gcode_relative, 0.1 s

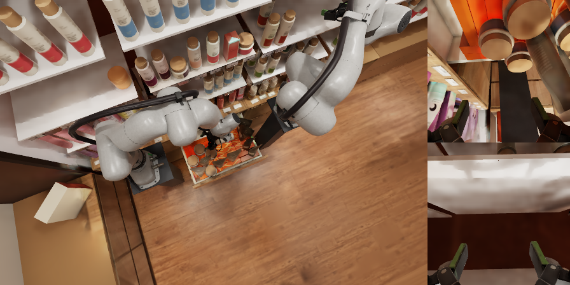R 246 -680 393, 85 0 -53, -1 100 -1, 91. L 11 94 -152, 3 62 -79, -100 5 1, 90. Camera -318 148 1120, 23 -9 -97, -38 -92 -1

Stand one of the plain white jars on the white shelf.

T2 G91 G1 X1.1 Y6.7 Z-10.2 A1.4 B-0.2 C0.0 S90.5
